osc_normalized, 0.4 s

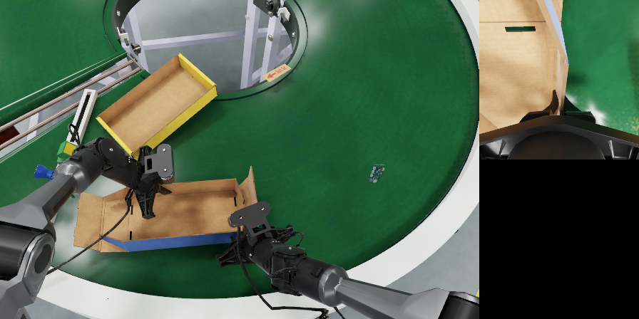R 246 -59 51, 50 25 -83, -39 92 5, 50. L 368 122 30, 9 -46 -88, 99 12 4, 3. Camera -2 2 850, 48 -6 -88, -2 -100 5

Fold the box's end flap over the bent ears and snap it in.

[0.020, 0.069, 0.030, 0.033, -0.073, 0.221, -0.16, -0.011, -0.012, 0.001, -0.014, 0.017, 0.001, 1.00]
